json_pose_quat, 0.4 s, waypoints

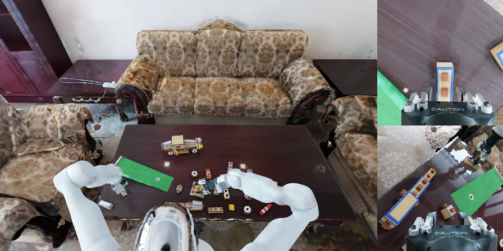R 483 -50 128, 11 77 -63, 69 40 61, 43. L 526 453 33, 22 15 -97, -55 84 1, 48. Camera -81 -59 1262, 70 4 -71, 3 -100 -3
{"right": {"position": [0.483, -0.050, 0.128], "rotation": [0.114, -0.356, -0.829, -0.416], "gripper": 0.043}, "left": {"position": [0.526, 0.453, 0.033], "rotation": [0.126, -0.283, 0.950, 0.040], "gripper": 0.048}}

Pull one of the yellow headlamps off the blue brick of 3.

{"right": {"gripper": 0.044}, "left": {"position": [0.531, 0.456, 0.018], "rotation": [0.128, -0.284, 0.949, 0.040], "gripper": 0.050}}
